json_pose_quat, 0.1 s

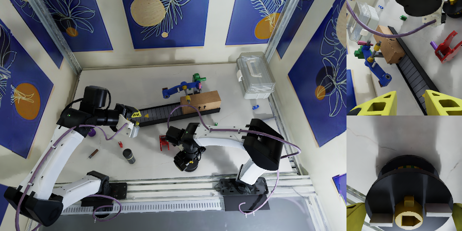R 119 -79 54, -1 0 -100, 65 -76 -1, 84. L 209 124 279, 30 -71 -64, -63 35 -69, 25. Camera -196 -23 941, 53 1 -85, -3 -100 -3
{"right": {"position": [0.119, -0.079, 0.054], "rotation": [0.001, -0.938, -0.348, 0.008], "gripper": 0.084}, "left": {"position": [0.209, 0.124, 0.279], "rotation": [0.014, 0.379, -0.821, 0.426], "gripper": 0.025}}

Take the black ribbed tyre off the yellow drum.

{"right": {"position": [0.119, -0.079, 0.061], "rotation": [-0.003, -0.938, -0.346, 0.009], "gripper": 0.072}}
